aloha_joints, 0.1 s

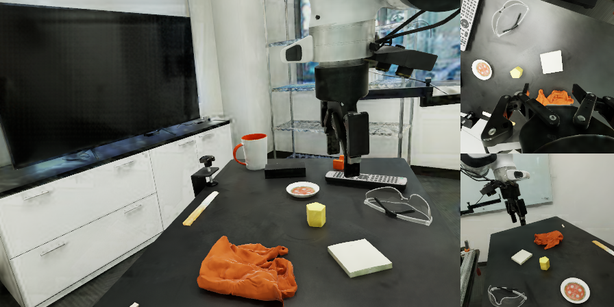R joints -1 -20 2 -158 -9 138 -8, 374 -13 180, -1 -10 -100, -25 96 -9, 88. Camera 403 488 362, 29 -91 -29, -96 -27 -11
[-0.025, -0.341, 0.035, -2.764, -0.161, 2.412, -0.131, 1.00]

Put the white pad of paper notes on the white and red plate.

[-0.009, -0.290, -0.001, -2.840, -0.140, 2.549, -0.219, 1.00]
